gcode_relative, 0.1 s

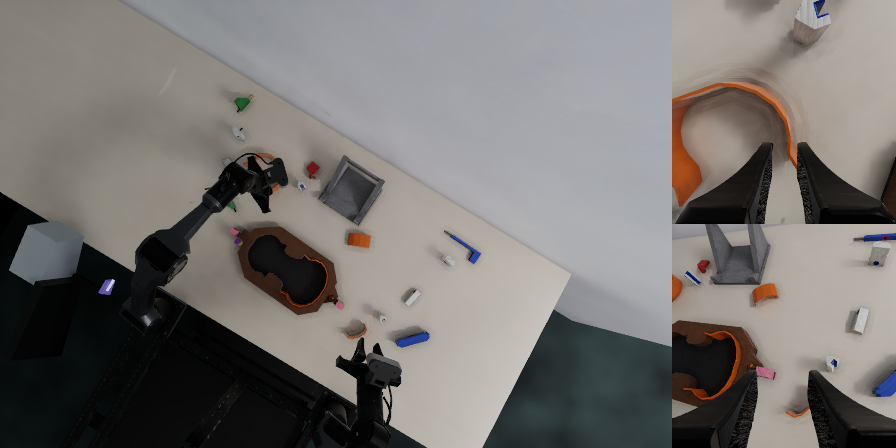R 251 -256 241, 60 29 -75, 13 -95 -27, 37. L 480 206 64, 15 -11 -98, -70 -72 -2, 20. Camera 399 -84 1314, 7 5 -100, 50 -86 -1

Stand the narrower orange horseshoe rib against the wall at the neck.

T1 G91 G1 X0.0 Y0.0 Z0.0 A0.0 B0.0 C0.0 S37.1
T2 G91 G1 X0.0 Y0.0 Z0.0 A0.0 B0.0 C0.0 S20.3
